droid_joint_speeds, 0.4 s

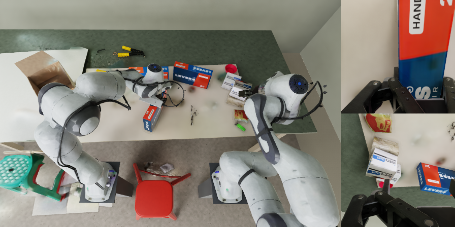R joints -3 -63 -9 -161 -3 126 -10, 344 -437 379, 46 2 -89, -2 100 1, 88. L joints -32 10 -6 -128 2 136 -19, 425 60 137, -2 2 -100, 36 93 1, 49. Camera -170 -18 1146, 46 -1 -89, 0 -100 2

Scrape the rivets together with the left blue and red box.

[0.00, 0.00, 0.00, 0.00, 0.00, 0.00, 0.00, 0.00, 0.12, -0.17, 0.08, -0.22, -0.05, 0.07, 0.42, 0.89]
